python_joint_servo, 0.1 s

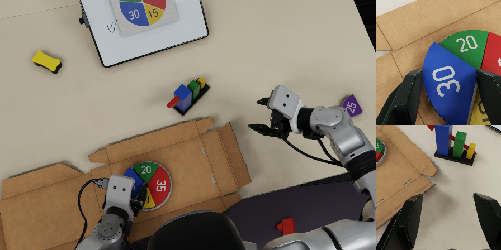R joints -11 -90 13 -1 63 15 46, 295 -214 122, 50 65 -58, 79 -61 -1, 55. L joints -4 36 -15 -43 -49 61 17, 238 93 31, 66 -38 -65, -48 -88 2, 51. Camera 63 10 929, 29 -8 -95, -27 -96 0
right.servo_j([-0.184, -1.564, 0.227, -0.022, 1.097, 0.262, 0.810])
right.gripper.move(0.055)
left.servo_j([-0.062, 0.636, -0.266, -0.756, -0.850, 1.068, 0.298])
left.gripper.move(0.051)

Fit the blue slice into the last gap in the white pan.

right.gripper.move(0.054)
left.servo_j([-0.063, 0.631, -0.274, -0.762, -0.848, 1.074, 0.306])
left.gripper.move(0.041)
